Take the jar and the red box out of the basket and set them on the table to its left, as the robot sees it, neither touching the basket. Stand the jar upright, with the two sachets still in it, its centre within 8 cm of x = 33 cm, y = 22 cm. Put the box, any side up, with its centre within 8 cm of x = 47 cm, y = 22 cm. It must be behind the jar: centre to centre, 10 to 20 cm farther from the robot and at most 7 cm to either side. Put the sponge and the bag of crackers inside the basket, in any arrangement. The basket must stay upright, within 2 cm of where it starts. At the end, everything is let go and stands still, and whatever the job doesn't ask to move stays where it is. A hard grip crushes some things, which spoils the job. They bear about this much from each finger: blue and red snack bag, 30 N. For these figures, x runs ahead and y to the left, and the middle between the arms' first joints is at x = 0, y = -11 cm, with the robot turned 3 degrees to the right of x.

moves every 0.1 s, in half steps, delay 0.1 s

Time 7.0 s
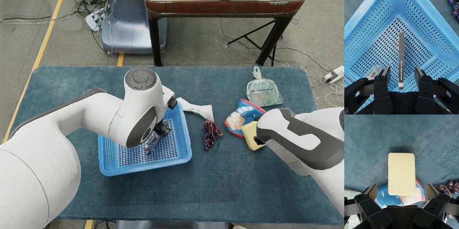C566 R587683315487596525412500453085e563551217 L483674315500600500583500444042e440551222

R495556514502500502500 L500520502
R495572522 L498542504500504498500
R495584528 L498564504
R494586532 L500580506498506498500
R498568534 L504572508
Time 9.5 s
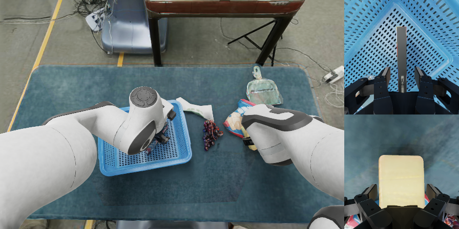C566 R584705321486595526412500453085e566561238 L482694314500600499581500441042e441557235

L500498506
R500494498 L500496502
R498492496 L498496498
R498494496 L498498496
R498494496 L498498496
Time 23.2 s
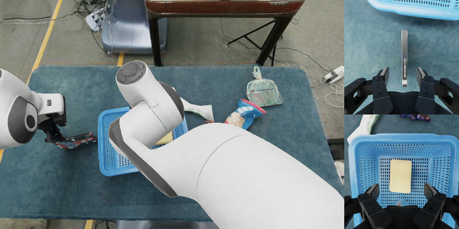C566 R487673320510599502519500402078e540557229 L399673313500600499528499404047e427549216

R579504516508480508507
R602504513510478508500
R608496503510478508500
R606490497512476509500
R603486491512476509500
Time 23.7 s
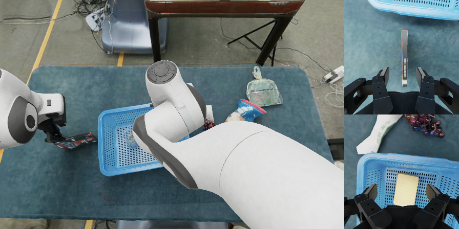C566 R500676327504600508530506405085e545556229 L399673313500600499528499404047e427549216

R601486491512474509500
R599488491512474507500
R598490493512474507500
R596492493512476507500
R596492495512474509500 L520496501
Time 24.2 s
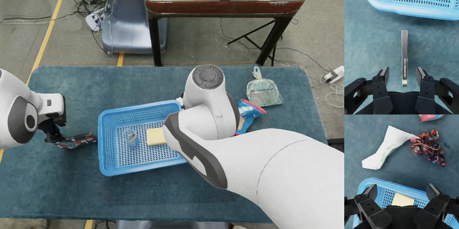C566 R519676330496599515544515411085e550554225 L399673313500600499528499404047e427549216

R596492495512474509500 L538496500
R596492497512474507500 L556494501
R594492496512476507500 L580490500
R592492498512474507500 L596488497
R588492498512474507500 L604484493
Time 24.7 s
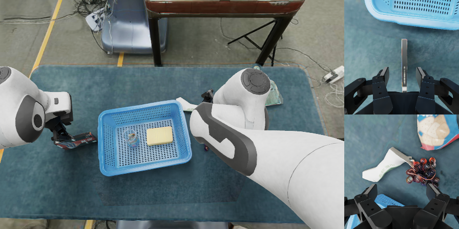C566 R538676333487597521555525420085e555553224 L405673315500600499528499404047e428549216

R588492500512474507500 L609482487500500500528
R588494500512474507500 L607478483500500500528
R586496504512474507500 L605478479500500500526
R584498506510474508500 L603476477500500500513
R582498510508474510500 L601478475
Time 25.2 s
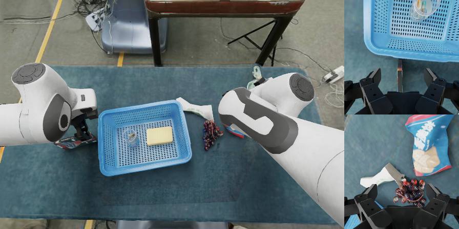C566 R557676335479594526565534432085e560553224 L425672317500600500528500404074e431549215

R579500516508472510500 L601478475
R577508524508472510500 L599480475
R573518527507472512500 L597480477
R563524527507474512500 L589482476
R545522524506478510500 L569482479
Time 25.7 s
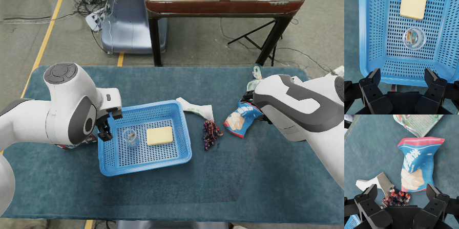C566 R575677337470591528572541444085e566555227 L443670317500600501528501404074e434548213

R523528523504484508500 L553492482
R503532522502486506500 L541498484
R489532520502488506500 L533504486
R485528517502490506500 L529508487
R485524515502492506500 L527510489
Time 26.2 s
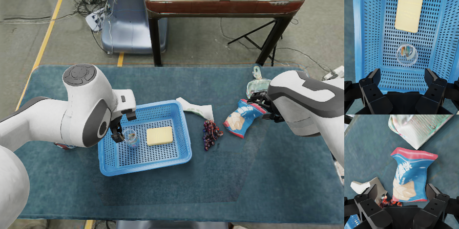C566 R581683340466590528575544451085e571559233 L453670316500600501528501404074e436548213

R487518513502492506500 L525514489
R489514514502492504500 L524514491
R489514514502492504500 L524514495
R489514512502494504500 L524512497
R489510512502494504500 L520510497
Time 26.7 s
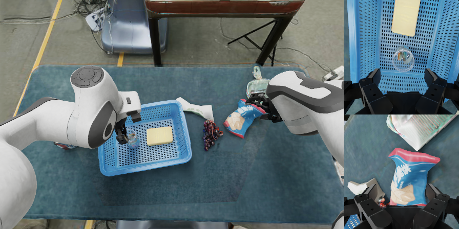C566 R581687342464589527576545452085e573561237 L456672315500600500529500404074e436549214

R490506510502494504500 L516506499
R488500507502496504500 L510504498
R488496507502496504500 L508502498
R486494505502496504500 L508502498
R486494505502496504500 L508502498
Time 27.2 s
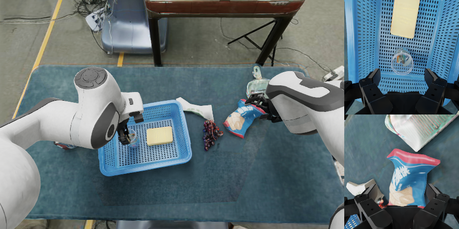C566 R582689342463589527576545453085e573562238 L457673314501600500529500404074e437549215

R488496503 L506502498
R492498502 L504502500
hold
hold
hold
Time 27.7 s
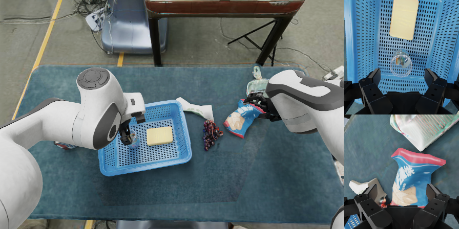C566 R580688343462588527576547455085e574562238 L458673314501600500528500404074e437549215

hold
hold
hold
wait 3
L494520502
L494540502
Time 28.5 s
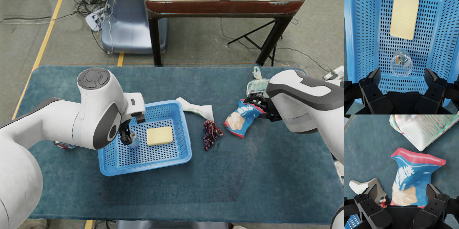C566 R580688343461588527576547455085e574563238 L458673314500600500528500404074e437549216

R502522500500498500500 L492562500
R502542498 L490576498
R504542500 L490564496
R506550502 L490556494
R508548506 L490544494
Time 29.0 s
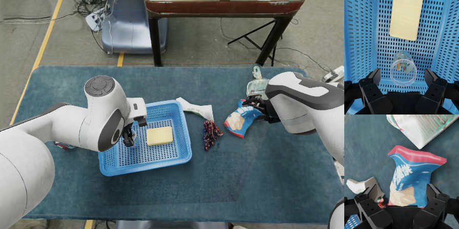C566 R579692342460588526576548455085e575564240 L458683315500600500528500404074e437551223

R508546506502500496500 L490536494
R508538506 L490530494
R506532506 L490526494
R506526506 L490522494
R506522506 L490518492
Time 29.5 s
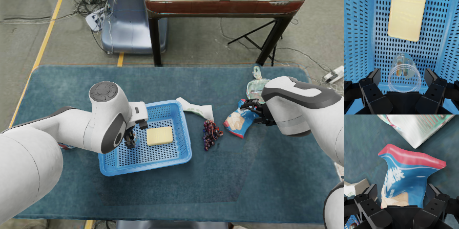C566 R580699342460588525576547456085e576567244 L458690315500600499528499404074e437553227

R508522506 L490518492
R508522504 L490516492
R508520504 L490516492
R508516504 L490512492
R508510504 L492506492
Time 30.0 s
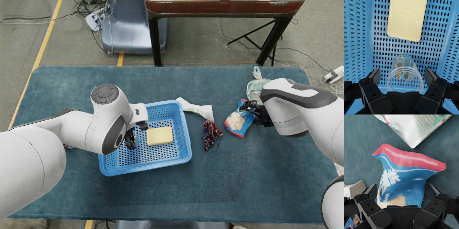C566 R580703342460588525576547456085e577569246 L458693315500600499528499404074e437554230

R506504504 L492504492
R506504504 L492500494
R506504504 L492500494
R506504502 L492500494
R504504500 L492500492
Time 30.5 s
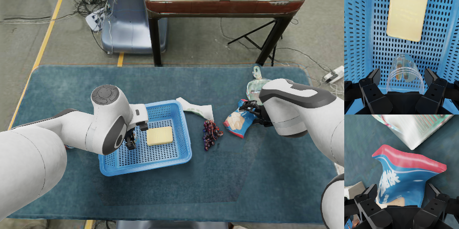C566 R580704343461588526576547456085e578570246 L458694315500600499528499404074e436554230

R504504498 L494500494
L496498494
L498496496
L500494498
L500494498
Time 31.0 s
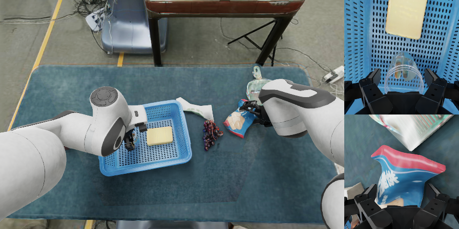C566 R580704343461588527576547456085e578570246 L457694315500600500528500404074e436554230

L500492498
L500494498
L500494498
L500496498
hold
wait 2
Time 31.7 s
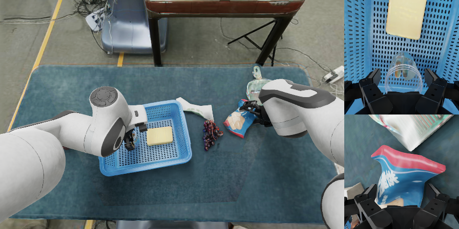C566 R581704343461588527576547456085e578570246 L457693315500600500528500404074e436554229

hold
R492502496 L500502500500500500460
R486506493500502500500 L500500500500500500460
R480508497 L500500500500500500460
R476508501 L500500500500500500460
R474506507498502498500 L500500500498500500460
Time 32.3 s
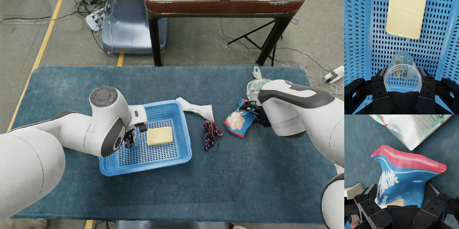C566 R580704343462588527576547455085e578570246 L457693315500600500528500404049e436554229

R473506511 L500500500500500500460
R473506515496502496500 L500486500500500500460
R473506517494502494500 L500472500
R475510517487502483500 L498446498
R481514517479502471500 L496422498
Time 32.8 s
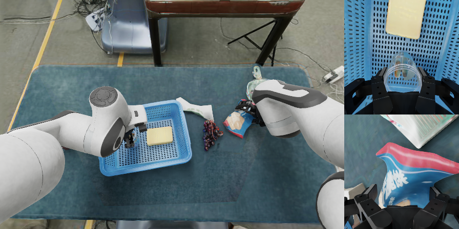C566 R576705344463589527577546455085e576571247 L457692314500600500528500404049e436553228

R487514517478504465500 L492402494
R487514517478504463500 L490390492
R489514514481502469500 L492404490
R496514510487502479500 L491414488498502494490
R502514506491502488500 L491428488498502492490
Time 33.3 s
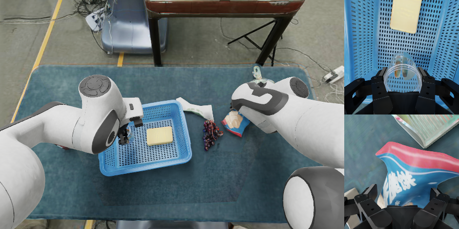C566 R573706346480596517583526450085e566571250 L454677313497600501529502404049e436549216

R506514502492502492500 L491440488496502492490
R508512502494502494500 L494452490496504492490
R508510502494502494500 L496458490496504492490
R506508502494502496500 L500464494498504492490
R504506500 L502468494498504492490
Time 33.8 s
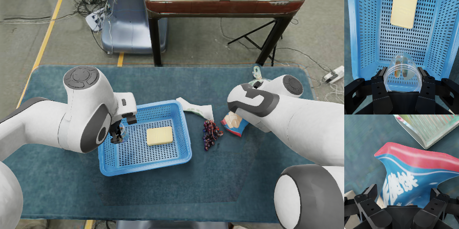C566 R573707347483597515583522450085e564572251 L451667311496600501529502404049e436547208

L502472496498502492490
L502474496498502490490
L502474496498504490490
L502474496496504492490
L502476496496504492490
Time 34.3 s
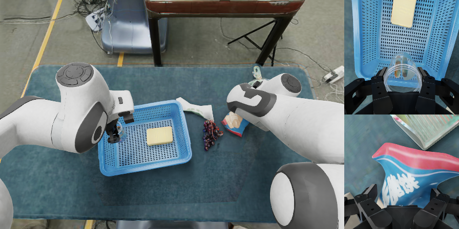C566 R574708347484598513583520449085e563573252 L450663311496600501529502404049e436547204

L506480498498504492490
L508486502498504492490
L508490502498504492490
L508492502496504492490
L508492500496504492490
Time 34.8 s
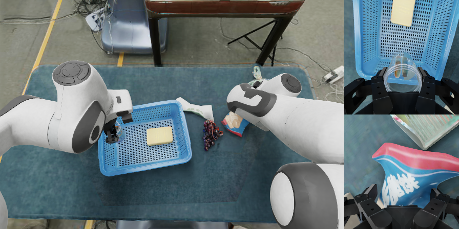C566 R574708347484598513583520449085e563573252 L450661310496600501529502404049e436547203

L508492502498502492490
L506494504
L504496502
L504500500
L504500498
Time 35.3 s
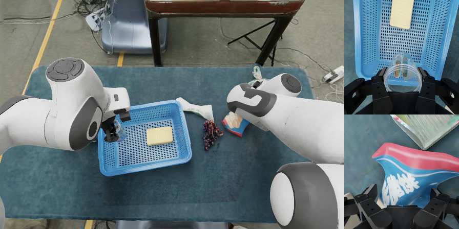C566 R574708347484598513583520449085e563573252 L450660310500600500528500404049e436547203

hold
hold
hold
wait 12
R498496500502500500495 L477502483
R498496500502500500495 L452502466
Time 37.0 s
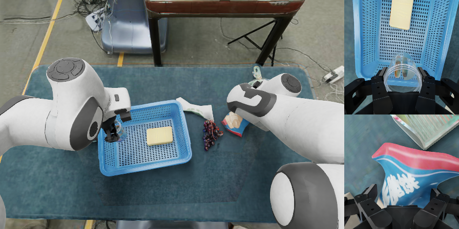C566 R574708347484598513583520449085e563573252 L451660310500600500528500404049e436547203

R498496500502500500495 L428502451
L415500440
L411498434
R500492498 L415498432
R500486498 L417498432
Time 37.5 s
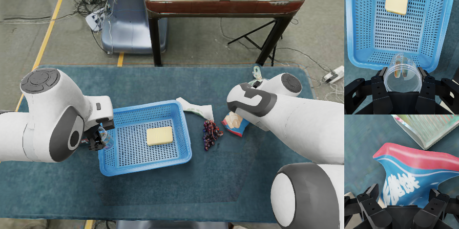C566 R574708347484598514583521449080e563572252 L438660303500600499529499404049e435547195

R500480500 L419500434
R502480502 L442500451
R502468504 L440508453
R502458504 L436516453
R502450504 L426522448500506504490
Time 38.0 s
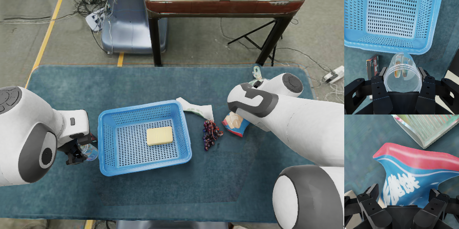C566 R574706346484598514583521449080e563571251 L426661293502600500530499405049e434547185

R502458502 L438520459502506504490
R502450502 L436528461502506506490
R504444500 L432538463504506508490
R504436500 L424548458504506508490
R504446500 L439540469504506508490
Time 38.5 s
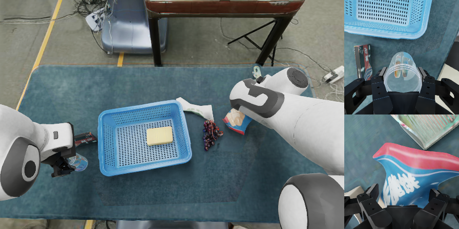C566 R573699347484598514584521449080e563568247 L416665284503600498530498405049e434548181

R504440500 L441548469504506506490
R502436500 L443556471504506508490
R502432502 L441562471504506508490
R502446502 L453552480502506506490
R502444502 L466538490500506506490
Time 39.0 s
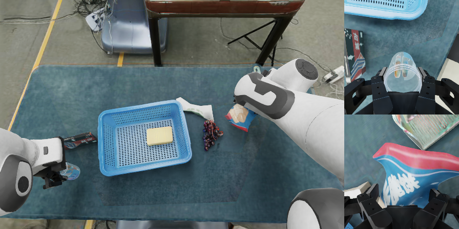C566 R574690347484598514584521449080e563564243 L408673278503600500531499405049e434548181

R500446502 L476524503500508506490
R500448502 L482514509500508508490
R500454502 L482512509500508508490
R500458504 L484512509500506508490
R500464504 L486512507498504506490
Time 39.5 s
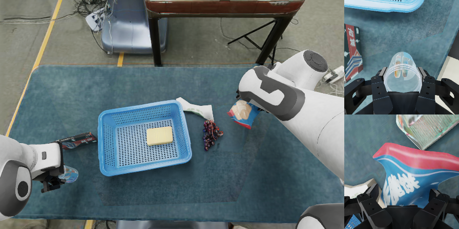C566 R574681346483598514584521449080e563561238 L405676276502600501529500404049e433548182

R500468504 L490510506
R500468506 L494506506
R498468506 L496500506
R498468506 L500496506
R498470508 L502494504
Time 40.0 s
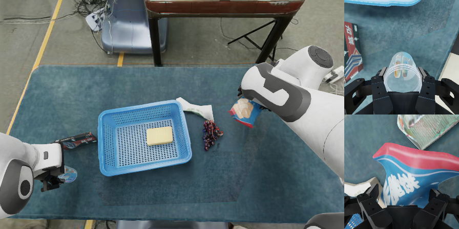C566 R574677346484598514584521449080e563559236 L403678277500600499527500404049e432547185

R500476508 L502496500
R500482508 L504498498
R500486508 L504498496
R498488510 L504498496
R498488510 L504498496
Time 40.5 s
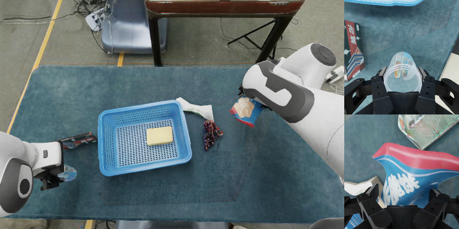C566 R574675346484598514583521449080e562558235 L403677278500600500528500404049e432547186

R498488510 L504498496
R498490508 L502498496
R500494506 L502498496
R502498504 L502498496
hold
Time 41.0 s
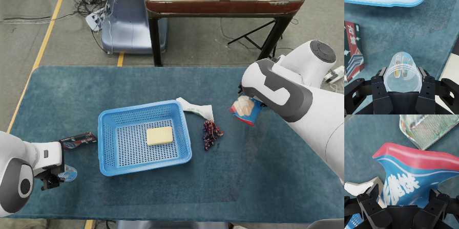C566 R574673347484598514583521449080e562558235 L404677278500600500528500404049e432547186

hold
hold
hold
hold
hold
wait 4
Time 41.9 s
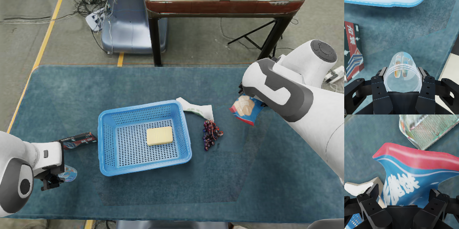C566 R574673347484598514583521449080e562558235 L404677277500600499528499404049e432547185

hold
hold
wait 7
R486500499500496500500 L500518500
R474500495 L500534500
R451500488500490500500 L498554502
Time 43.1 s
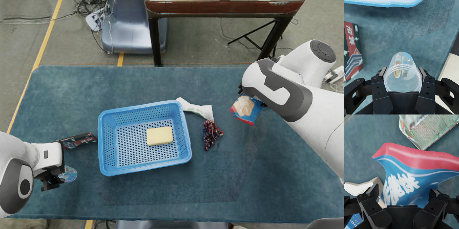C566 R573674347484598514584521449080e561558235 L404678277500600499528499404049e432547185

R433500483500488500500 L498572504
R415500474500486500500 L496576508
R406498465500484500500 L494576510
R420496464500488500500 L493564512
R420492460502488500500 L493552512
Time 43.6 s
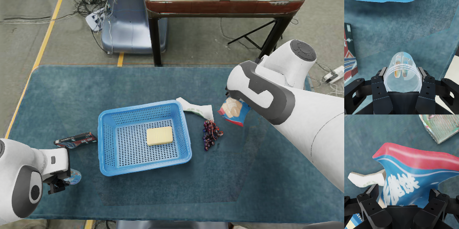C566 R560675346483598511588521456080e559558235 L405686276500600500528500404049e431547191

R420488458504488498500 L493546512
R420488458504488498500 L491540514
R412488456504488498500 L491536514
R410488456504486498500 L493532512
R412490456504488498500 L493530512
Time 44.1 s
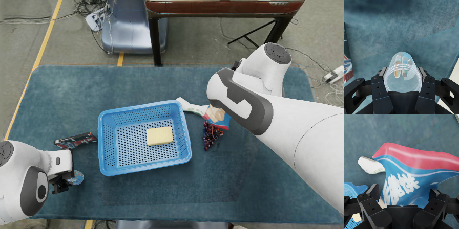C566 R546675342481598509591521464080e556557233 L405691276499600500528500404049e429547198

R414490456504488498500 L493526512
R414490456504488498500 L493522512
R418490458504486500500 L493520512
R416490458504486500500 L493518512500500498531
R416492458504486498500 L493516512500500498531
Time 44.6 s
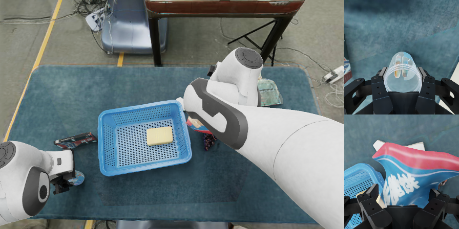C566 R526675337480598507594521475080e552556230 L405693276499600500528500404049e429547200

R418492460504488498500 L493516512500500498531
R416492460502488498500 L494516510500500498523
R416492460502488500500 L496514510500500498511
R420492462504488500500 L498508508
R418492464504486500500 L500504506
